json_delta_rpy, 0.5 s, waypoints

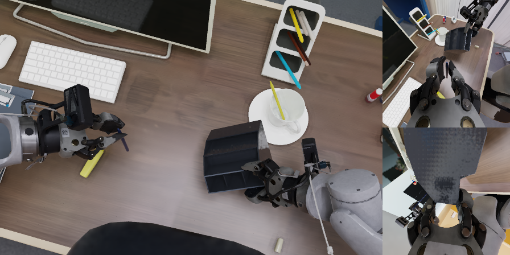R 340 -95 209, 15 66 -74, -67 -48 -57, 49. L 343 175 327, 41 -80 -43, -89 -46 0, 6. Camera 190 -4 1034, 27 7 -96, 25 -97 0

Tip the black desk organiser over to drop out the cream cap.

{"right": {"position": {"x": 10.2, "y": 79.2, "z": -23.2}, "rotation": {"roll": 6.3, "pitch": 33.9, "yaw": -11.9}, "grip": 0.05}, "left": {"position": {"x": 0.1, "y": 0.1, "z": -0.3}, "rotation": {"roll": 0.0, "pitch": 0.1, "yaw": 0.0}, "grip": 0.00}}
